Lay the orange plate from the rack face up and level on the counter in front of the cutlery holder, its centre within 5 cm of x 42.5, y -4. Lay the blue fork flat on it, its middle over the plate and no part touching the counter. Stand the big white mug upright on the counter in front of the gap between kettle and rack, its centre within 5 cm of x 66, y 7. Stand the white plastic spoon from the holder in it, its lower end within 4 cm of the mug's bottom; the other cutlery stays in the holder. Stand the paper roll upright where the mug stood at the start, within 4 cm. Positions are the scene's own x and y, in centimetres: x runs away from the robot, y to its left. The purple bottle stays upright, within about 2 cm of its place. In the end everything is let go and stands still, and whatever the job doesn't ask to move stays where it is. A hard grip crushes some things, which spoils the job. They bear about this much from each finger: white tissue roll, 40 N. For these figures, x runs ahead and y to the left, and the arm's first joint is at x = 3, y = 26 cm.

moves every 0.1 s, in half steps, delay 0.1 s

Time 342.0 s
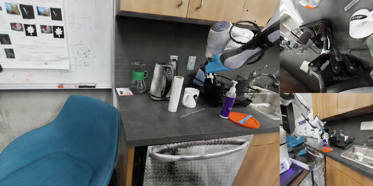C523 R614551471534573559406528521021e629463331

R515526490507510493500
R513532491506508491500
R511534495504506492500
R507534493503504493500
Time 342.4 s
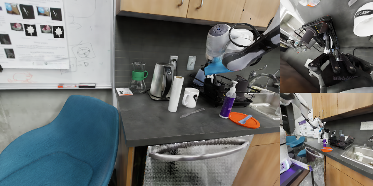C523 R617551472539568561408529527021e629463331

R503530491
R501526490
R499524488
R499522488
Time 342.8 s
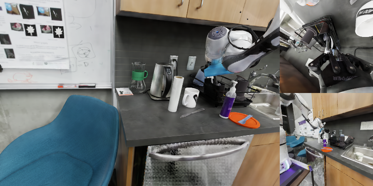C523 R618552472541567562409530528021e628463332

R499522488
R499522488
R499516491
R499508496
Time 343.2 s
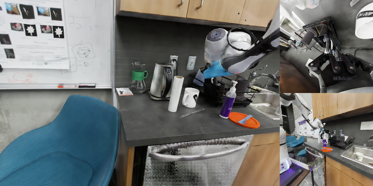C523 R617555471542567561409531528021e628463332

hold
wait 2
R506506516
R510514529
R508516530
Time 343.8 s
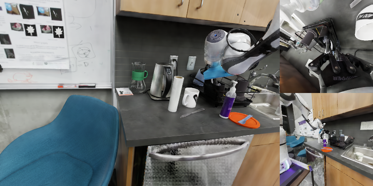C523 R618556471542567561409532528021e628463333

R508520538
R506522537
R506520537
R502516532
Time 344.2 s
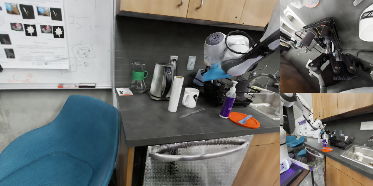C523 R620558473544567560410533529021e627464335

R501514531
R501514531
R501514531501496504500
R503514529501496504500
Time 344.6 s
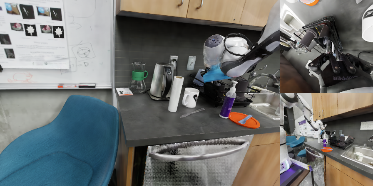C523 R621560475545566560410533529021e627465338

R503514529501496504500
R501510526502496506500
R498508523502496506500
R496504519502496506500
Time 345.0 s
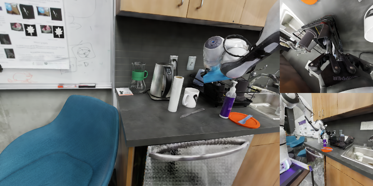C523 R622562477545567560410533530021e627466340

R495502518502496503500
R495502518502496503500
R496502515
R498504511
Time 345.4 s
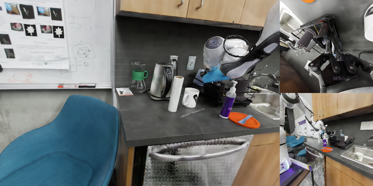C523 R622562478543567561410532529021e627466341

R497502507
hold
hold
R498498497
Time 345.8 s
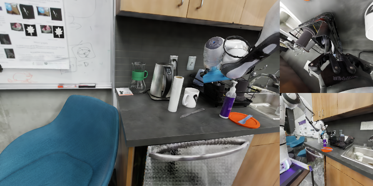C523 R622562479542567561409531528021e627467342

hold
R502498496
R502498496
R502498496
R502498496
R502498496
R502498496
R504498495500500500479
